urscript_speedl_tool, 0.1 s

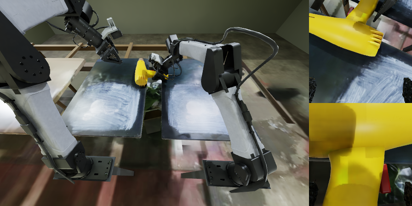R -10 419 536, -69 71 12, 4 -12 99, 94. L -183 267 469, 53 82 21, 38 -2 -92, 93. Camera 453, -1 81 58, 100 2 0

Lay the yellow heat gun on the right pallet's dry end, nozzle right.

speedl(in_tool([-0.006, -0.005, 0.011, 0.00, 0.00, 0.00]), a=5) # right
rq_move(0) # right
speedl(in_tool([0.000, 0.000, 0.000, 0.00, 0.00, 0.00]), a=5) # left
rq_move(0) # left
